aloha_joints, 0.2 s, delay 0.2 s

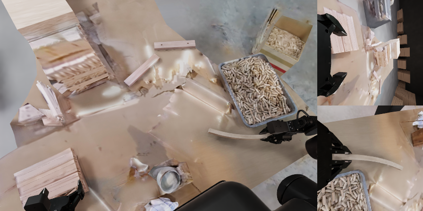R joints 49 -33 -37 -101 18 -7 77, 160 -489 65, 14 34 -93, 92 -40 -1, 19. L joints 23 8 24 -151 -18 71 -54, 363 331 247, 78 -21 -59, -26 -97 0, 107. Camera 206 42 1015, 31 -17 -93, -47 -88 0
[0.404, 0.146, 0.416, -2.637, -0.313, 1.242, -0.943, 1.00, 0.858, -0.577, -0.654, -1.764, 0.321, -0.123, 1.342, 0.17]

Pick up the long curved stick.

[0.404, 0.146, 0.416, -2.637, -0.313, 1.242, -0.943, 1.00, 0.733, -0.294, -0.461, -2.190, 0.566, 0.636, 1.272, 0.00]
